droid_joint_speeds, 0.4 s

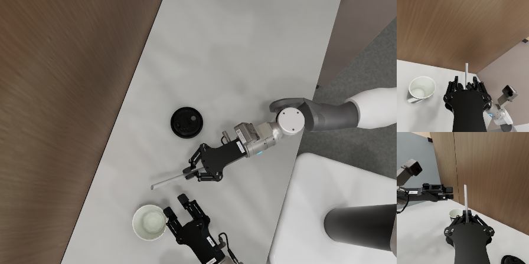R joints 22 11 -32 -87 21 6 14, 567 57 183, 71 70 6, 70 -71 -1, 7. L joints -12 19 1 -104 -68 39 -2, 566 133 228, 80 -59 -6, -41 -63 66, 47. Camera 517 133 1058, 6 -19 -98, -95 -30 0

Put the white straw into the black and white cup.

[0.04, -0.07, -0.03, 0.09, -0.03, -0.09, -0.01, 0.96, 0.00, 0.00, 0.00, 0.00, 0.00, 0.00, 0.00, 0.36]
